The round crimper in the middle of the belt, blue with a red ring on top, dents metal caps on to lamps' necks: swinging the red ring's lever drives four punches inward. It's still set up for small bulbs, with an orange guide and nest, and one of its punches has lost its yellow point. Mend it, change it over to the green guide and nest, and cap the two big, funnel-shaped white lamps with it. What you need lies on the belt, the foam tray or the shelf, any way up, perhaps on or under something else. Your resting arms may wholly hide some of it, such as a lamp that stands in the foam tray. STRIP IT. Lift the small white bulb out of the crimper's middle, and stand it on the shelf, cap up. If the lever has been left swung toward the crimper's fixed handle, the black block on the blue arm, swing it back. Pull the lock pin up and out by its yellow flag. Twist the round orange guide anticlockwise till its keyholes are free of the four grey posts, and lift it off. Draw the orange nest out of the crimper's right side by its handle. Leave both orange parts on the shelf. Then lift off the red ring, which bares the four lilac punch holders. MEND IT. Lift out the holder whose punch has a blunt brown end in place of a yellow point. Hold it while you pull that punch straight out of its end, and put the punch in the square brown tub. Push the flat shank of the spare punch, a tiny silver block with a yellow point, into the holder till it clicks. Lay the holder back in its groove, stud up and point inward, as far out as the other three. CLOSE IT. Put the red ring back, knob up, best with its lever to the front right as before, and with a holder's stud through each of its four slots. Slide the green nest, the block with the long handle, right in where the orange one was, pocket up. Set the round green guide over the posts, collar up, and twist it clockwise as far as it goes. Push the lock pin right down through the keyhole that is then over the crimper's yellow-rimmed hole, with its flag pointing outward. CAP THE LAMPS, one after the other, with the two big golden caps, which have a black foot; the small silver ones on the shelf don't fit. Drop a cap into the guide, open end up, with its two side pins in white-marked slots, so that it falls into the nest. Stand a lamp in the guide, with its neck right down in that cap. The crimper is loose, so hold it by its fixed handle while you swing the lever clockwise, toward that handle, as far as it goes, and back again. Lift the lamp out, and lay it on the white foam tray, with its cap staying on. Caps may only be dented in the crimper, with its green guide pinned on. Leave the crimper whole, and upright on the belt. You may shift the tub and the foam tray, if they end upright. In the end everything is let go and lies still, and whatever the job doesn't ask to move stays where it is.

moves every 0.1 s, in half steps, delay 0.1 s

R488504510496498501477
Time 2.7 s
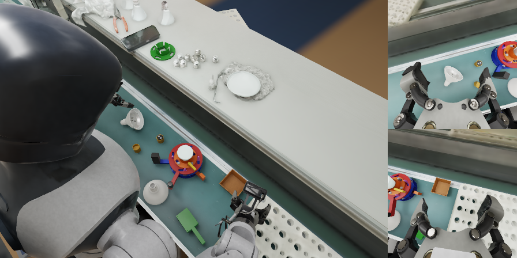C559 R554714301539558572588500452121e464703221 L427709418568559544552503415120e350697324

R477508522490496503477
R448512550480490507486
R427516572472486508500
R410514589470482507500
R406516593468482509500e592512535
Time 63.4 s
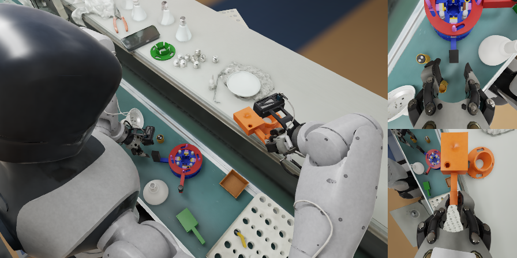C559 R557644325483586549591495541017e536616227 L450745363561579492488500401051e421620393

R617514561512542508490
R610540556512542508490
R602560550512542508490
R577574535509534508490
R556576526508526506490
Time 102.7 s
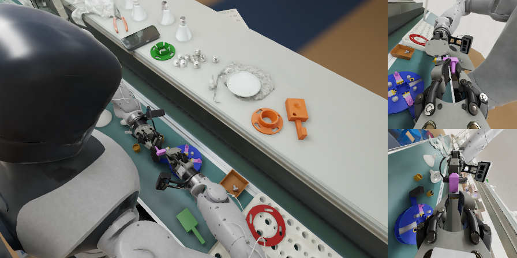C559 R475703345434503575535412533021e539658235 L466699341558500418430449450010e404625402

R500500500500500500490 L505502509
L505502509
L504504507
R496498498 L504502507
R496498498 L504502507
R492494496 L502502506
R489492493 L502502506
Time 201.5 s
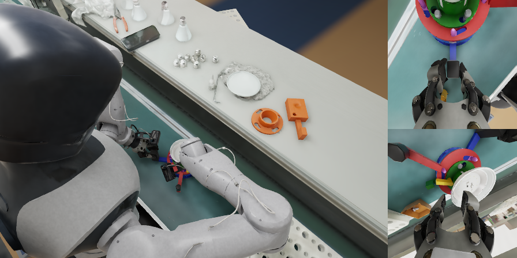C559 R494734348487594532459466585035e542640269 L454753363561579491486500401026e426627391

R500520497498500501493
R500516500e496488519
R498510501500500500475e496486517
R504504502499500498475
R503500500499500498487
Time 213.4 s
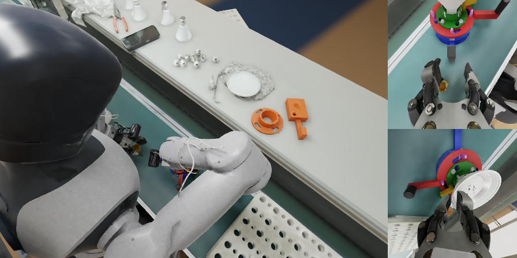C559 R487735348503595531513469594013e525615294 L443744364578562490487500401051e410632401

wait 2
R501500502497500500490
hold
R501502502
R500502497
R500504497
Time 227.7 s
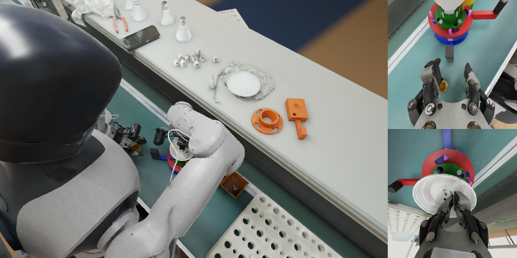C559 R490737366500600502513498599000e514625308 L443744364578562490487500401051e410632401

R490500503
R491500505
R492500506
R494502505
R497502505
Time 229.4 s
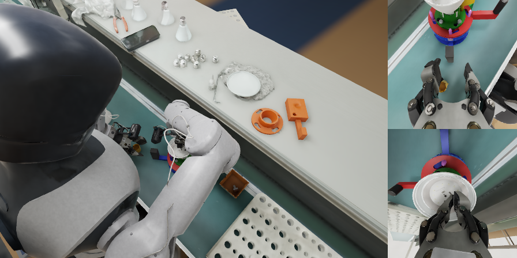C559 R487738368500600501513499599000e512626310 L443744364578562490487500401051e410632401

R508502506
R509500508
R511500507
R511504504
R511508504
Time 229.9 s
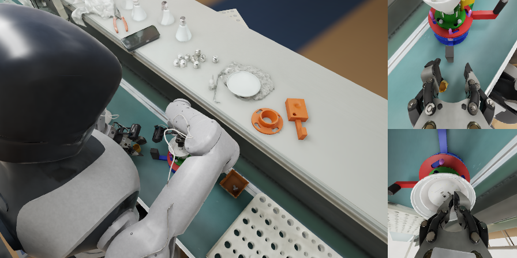C559 R488738369500600501513499599000e512627310 L443744364578562490487500401051e410632401

R510510502
R511506501
R507504499
R507502499
R506502498
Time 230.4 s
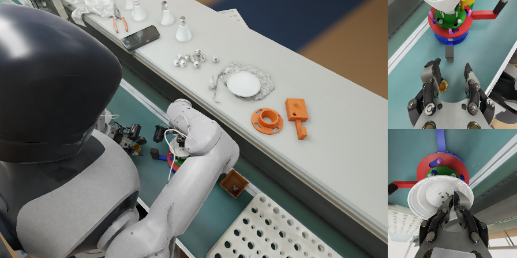C559 R489739370499600502513499599000e512627310 L443744364578562490487500401051e410632401

R506502498
R506502498
R506502498
R506502498
R506500498
R506500498
R506500498
R506500498
R506500498
R506484498
R506468498
R506458500502498499500
R506456500504496499500
R509458489506484500536
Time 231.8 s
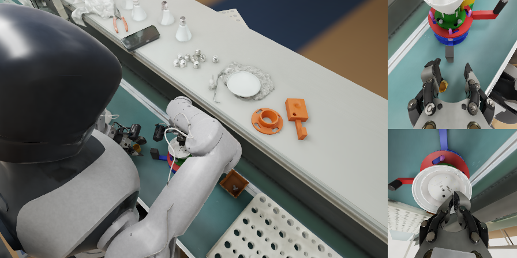C559 R489734369500600501512499599000e513623308 L443744364578562490487500401051e410632401

R513460481506472500536
R515462474507468502527
R515462471508466504508
R515470469505464503500
R515478471507464502500
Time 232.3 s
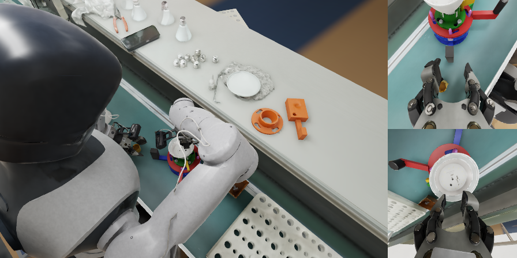C559 R492725362497600506484494598036e520617300 L443744364578562490487500401051e410632401

R514488470508466504500
R513494468507466505500e516474466
R512498471505470503500e502466477
R519498476504472499500
R513496484503482500500
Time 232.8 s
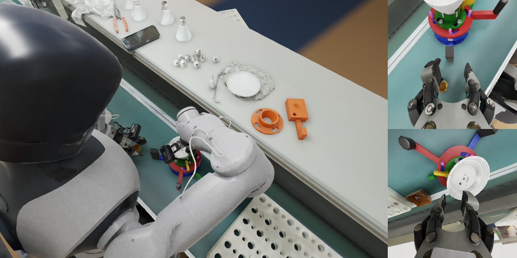C559 R495724355492599510454487588036e525613292 L443744364578562490487500401051e410632401

R508496491503490500500
R505496496503494500500e490480501
R504496499e487480503
R504496502
R501498502
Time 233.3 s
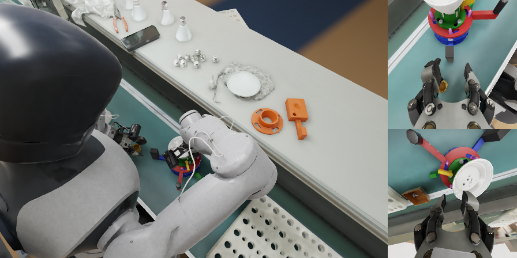C559 R496724353490599510447486584036e525610291 L443744364578562490487500401051e410632401

R503498503
R503496503
R503496503
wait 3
R498504501502496499494
R497508503503490497494
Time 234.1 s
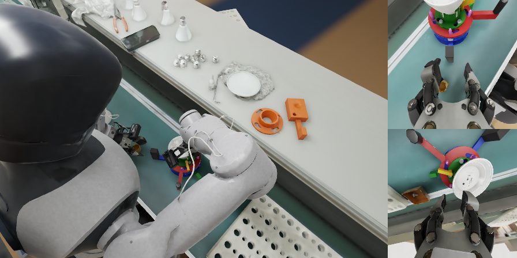C559 R496724353491599511447486583035e525610291 L443744364578562490487500401051e410632401

R496516501503482497500
R493522498503476497500
R493524498503482497494e487502516
R494522500502490499494e489502515
R497524500499494498500
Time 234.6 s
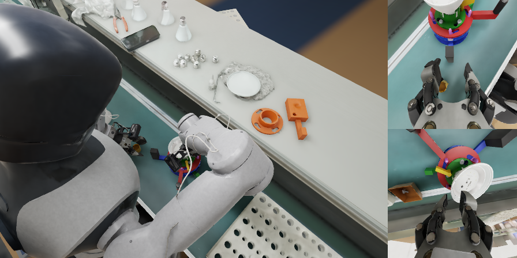C559 R495728354491599514435484574027e524611293 L443744364578562490487500401051e410632401

R498528501
R497526500
R497520500
R497510500500500500488
R499506498500500500488
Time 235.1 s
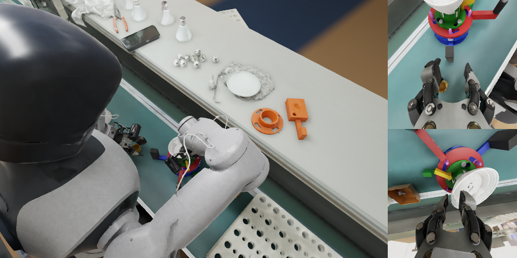C559 R495732355492599513433484573023e523613295 L443744364578562490487500401051e410632401

R499504498500500500493
hold
hold
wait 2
R499500498500500500487
R500500500500500500487
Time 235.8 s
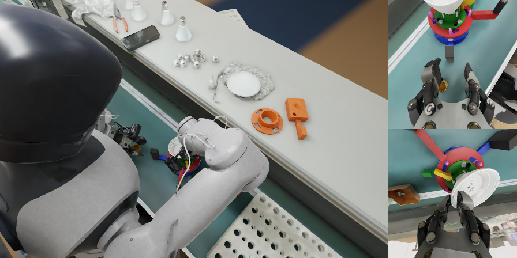C559 R495733355492599514433484573013e523614296 L443744364578562490487500401051e410632401

R500500500500500500490
R500500500500500500490
R500500500500500500490
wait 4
R503500500501500504490
R503502500504500507490
R508502504504492507490
R510502505501480507490
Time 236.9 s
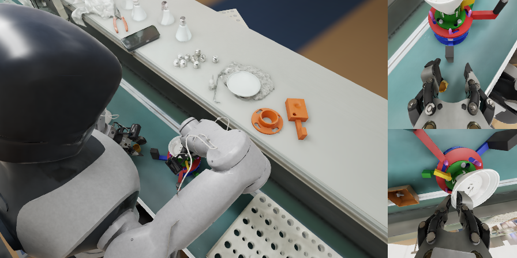C559 R495733355488598515433481571012e524614295 L443744364578562490487500401051e410632401

R508500506501484504490
R509502508503484503490
R506502508501478504490
R508502506500484503490
R502502499501504502490
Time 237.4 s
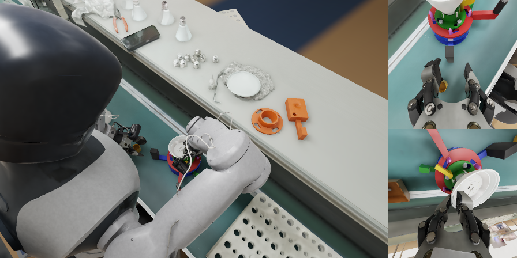C559 R497733356482597513422478559012e524614295 L443744364578562490487500401051e410632401

R498500494503518500490
R494500492503520500490
R491500492503522500490
R491500492503522500490
R492500494503520500490
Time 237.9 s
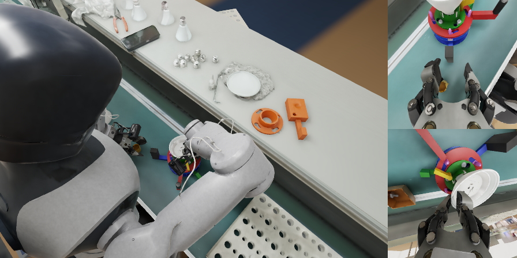C559 R496734355485597518433477570012e526615293 L443744364578562490487500401051e410632401

R492500494503520500490e520516483
R492500494503522500490e520520483
R490500495501522502490
R490500495501520502490
R489500493503522500490
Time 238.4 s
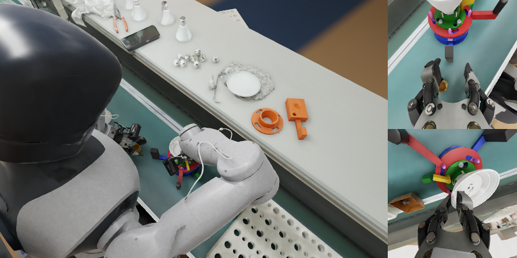C559 R494734353490597522448476582012e529618290 L443744364578562490487500401051e410632401

R490500495503516500490
R497500500501496502490
R507500505501482504490
R511500504500484503490
R511500504501484502490
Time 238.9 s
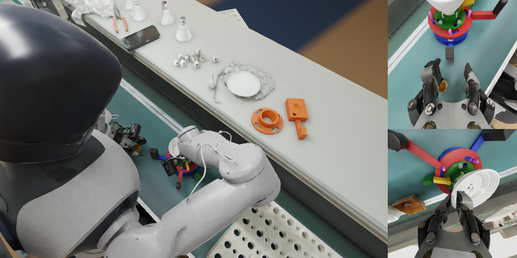C559 R493735353489597523448475582012e530619289 L443744364578562490487500401051e410632401

R512500505503480503490e506504492
R511500504503482503490e506504492
R511502504503488503490
R511502504503488503490
R507502502501492502490
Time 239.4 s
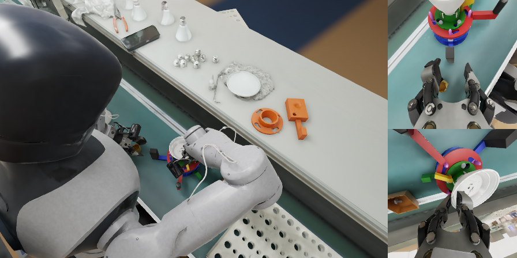C559 R495735353483596522437472572012e531619288 L443744364578562490487500401051e410632401

R506500500
hold
hold
R503502500501500502490
R504504499503500503490
R504506499
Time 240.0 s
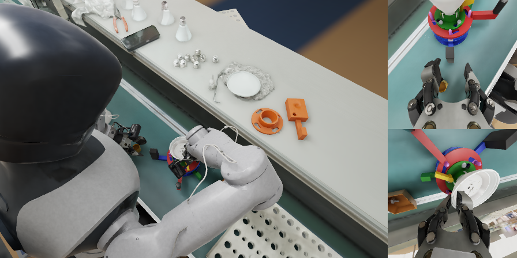C559 R496735353481596522436471571012e531619288 L443744364578562490487500401051e410632401

R503508497503500503490
R503508497
R503508497501500502490
R500500500
hold
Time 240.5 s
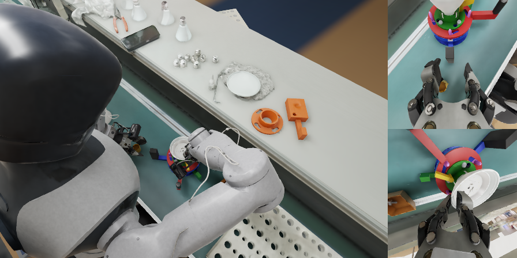C559 R496736354480595524436468570012e532620287 L443744364578562490487500401051e410632401

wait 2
R501500504499488498490
R504500507497478497490
R504500507497484497490
R504500507497484497490
R503500510497480497490
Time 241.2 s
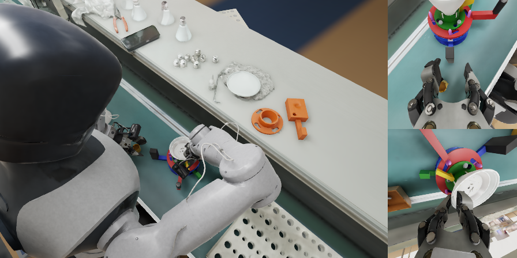C559 R497736355478596520428471563012e530619289 L443744364578562490487500401051e410632401

R503500510497482497490
R500500503499502498490
R496502495500518500490
R494502492502520499490
R494502492503520500490
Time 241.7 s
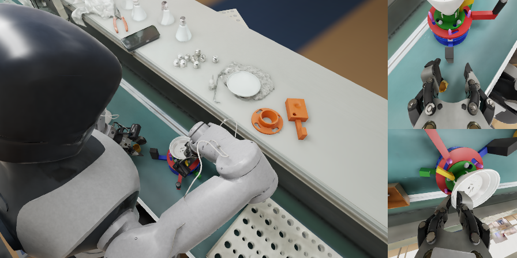C559 R497736355480596519427473563012e529619291 L443744364578562490487500401051e410632401

R492502491501522502490
R492502491501522502490
R492502491503522503490e520520478
R491502489503522503490e521524475
R489504491503520503490
